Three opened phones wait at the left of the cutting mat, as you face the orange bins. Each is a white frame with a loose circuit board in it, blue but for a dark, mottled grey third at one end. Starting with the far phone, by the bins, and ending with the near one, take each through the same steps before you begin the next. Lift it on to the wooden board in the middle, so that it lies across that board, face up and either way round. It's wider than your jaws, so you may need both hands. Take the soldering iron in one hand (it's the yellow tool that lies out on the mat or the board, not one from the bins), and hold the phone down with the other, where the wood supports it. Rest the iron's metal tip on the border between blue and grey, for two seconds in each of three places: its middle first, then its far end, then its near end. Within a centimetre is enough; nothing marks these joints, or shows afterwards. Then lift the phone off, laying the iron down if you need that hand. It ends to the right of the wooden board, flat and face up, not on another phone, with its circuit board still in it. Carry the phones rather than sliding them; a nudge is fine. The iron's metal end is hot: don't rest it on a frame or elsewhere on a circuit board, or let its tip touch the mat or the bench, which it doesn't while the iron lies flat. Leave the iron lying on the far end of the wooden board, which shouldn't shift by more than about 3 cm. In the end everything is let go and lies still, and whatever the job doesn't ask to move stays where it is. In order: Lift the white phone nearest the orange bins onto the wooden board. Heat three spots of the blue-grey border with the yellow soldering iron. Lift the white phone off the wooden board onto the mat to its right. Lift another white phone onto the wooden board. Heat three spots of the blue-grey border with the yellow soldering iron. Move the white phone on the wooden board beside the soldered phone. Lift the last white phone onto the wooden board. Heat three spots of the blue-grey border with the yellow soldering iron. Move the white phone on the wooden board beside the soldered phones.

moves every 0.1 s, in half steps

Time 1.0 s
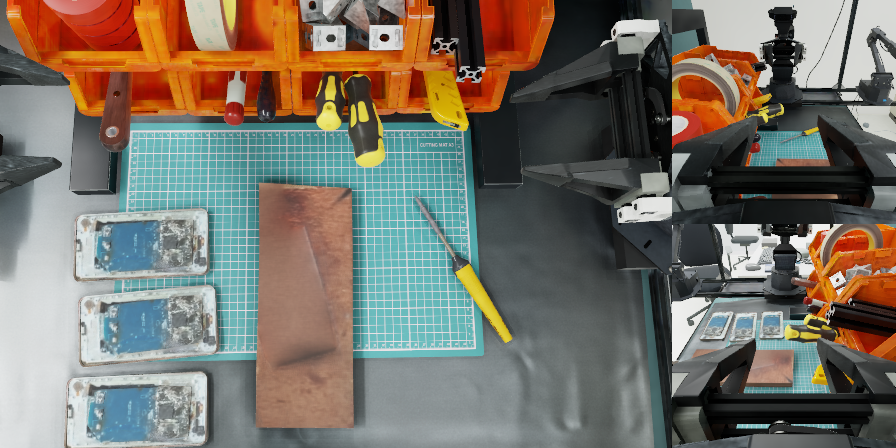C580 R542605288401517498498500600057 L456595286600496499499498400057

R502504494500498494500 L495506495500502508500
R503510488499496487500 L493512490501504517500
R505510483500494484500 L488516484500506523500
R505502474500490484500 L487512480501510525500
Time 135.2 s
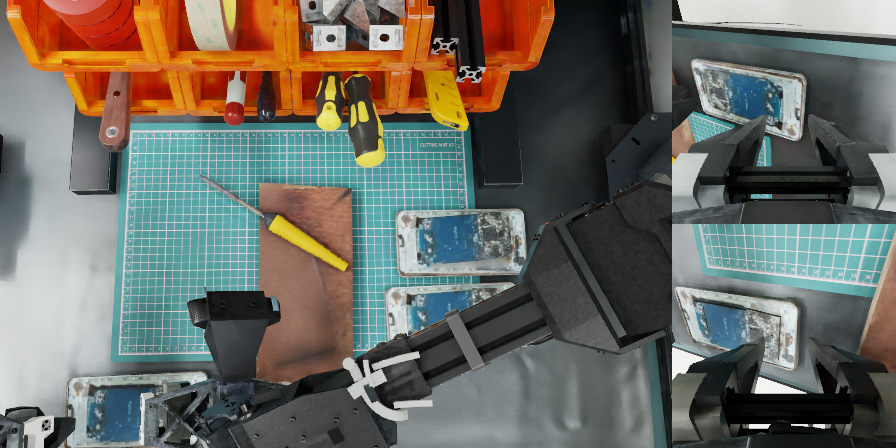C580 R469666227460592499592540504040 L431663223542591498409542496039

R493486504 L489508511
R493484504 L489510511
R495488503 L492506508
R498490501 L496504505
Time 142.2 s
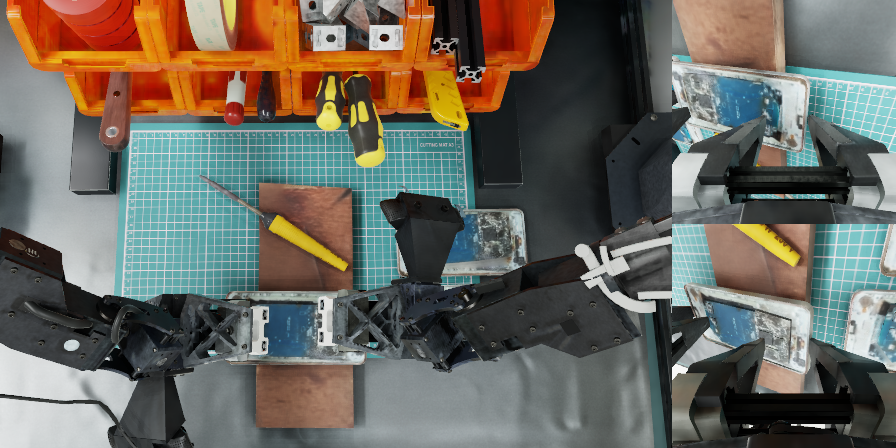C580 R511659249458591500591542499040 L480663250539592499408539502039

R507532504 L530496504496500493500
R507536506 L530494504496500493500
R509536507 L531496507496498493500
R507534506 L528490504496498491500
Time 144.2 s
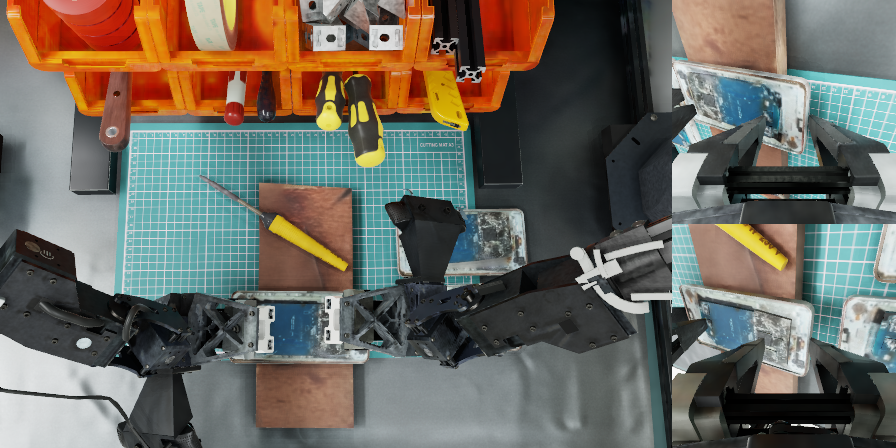C580 R512663249457590499590543499040 L481665250540592499408540502040

R519512505504502495500 L505490505497498495500
R524504505502500494500 L497488503
R529500502502500492500 L491488502
R523494506507498490500 L493466504
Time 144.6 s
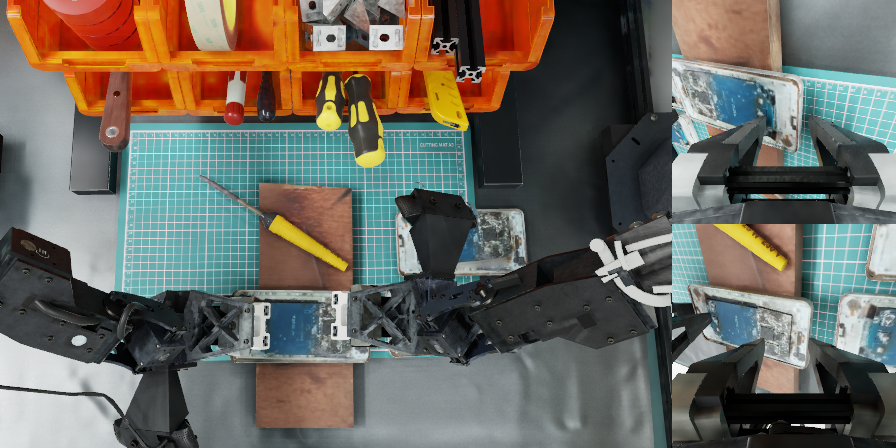C580 R514660250456590499590544498040 L480665251540592499408540502040

R519488507510494488500 L494446500497500495500
R504496514516488486500 L496452501495500495489
R490506522523482486500 L496472501495500496489
R482514526525480484500 L495486503495502496486
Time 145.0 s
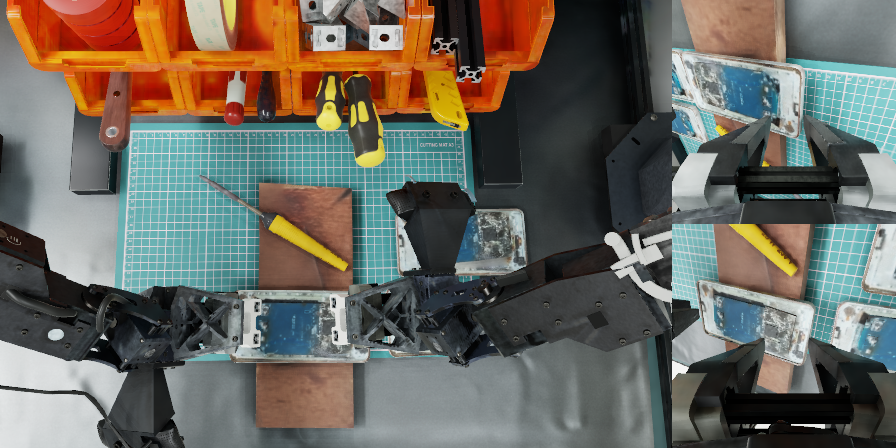C580 R514655253460592504591539511040 L478661251541591498409541502028

R481522532528480483500 L495488503495502496491
R481528532530480483500 L498486506495500496487
R481528530531478486500 L500486508495498496491
R479526531533476486500 L500486508495498496490
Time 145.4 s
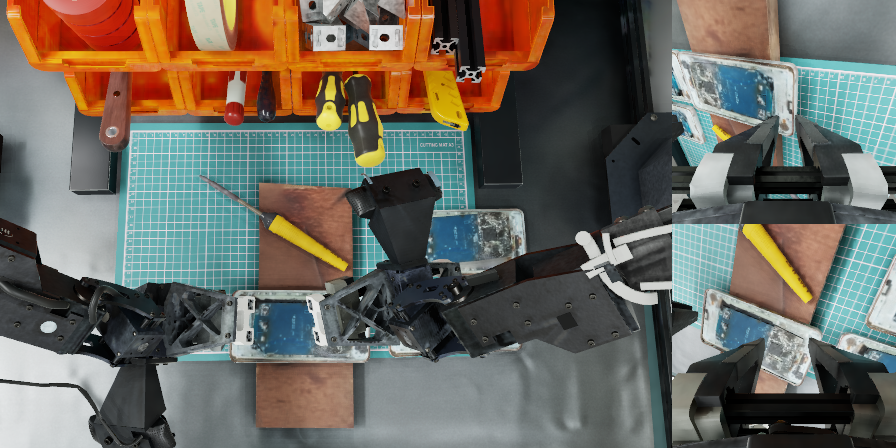C580 R510654258464592513590531530040 L477661252541591496409541502012

R479526531532476488500 L500486508495498496494
R478528533532478490500 L500486506
R478530533531476492500 L501488504
R476530533533474493500 L503488503497500495494
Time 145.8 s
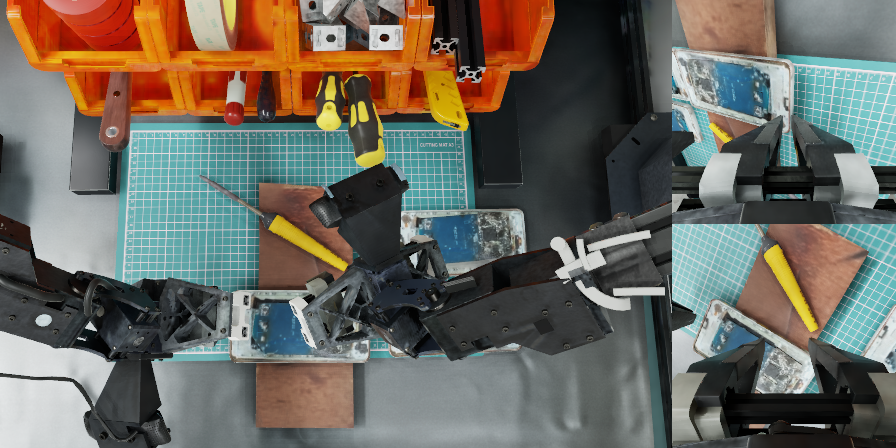C580 R506654263462590523584523549040 L476661252541591496409541501003

R476530535533474495500 L505490504497500495494
R477532531534474497500 L505490504
R477534531534472499500 L507488504
R476534533533470501500 L507490504
